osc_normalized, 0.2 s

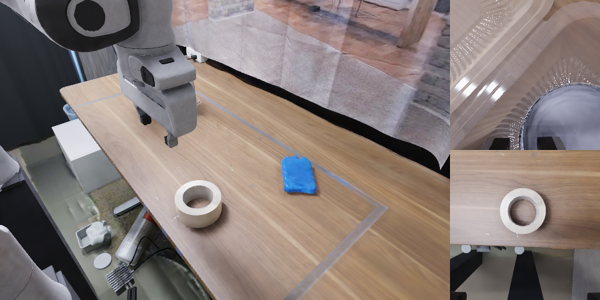R 319 -243 292, -4 -1 -100, 1 -100 1, 78. L 604 245 33, 0 0 -100, 65 -76 0, 18. Camera 138 -653 586, 50 60 -62, 77 -64 0

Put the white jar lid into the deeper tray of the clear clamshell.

[0.000, 0.000, 0.000, 0.000, 0.000, 0.000, -1.00, -0.003, -0.006, 0.118, 0.000, 0.000, 0.000, 0.54]
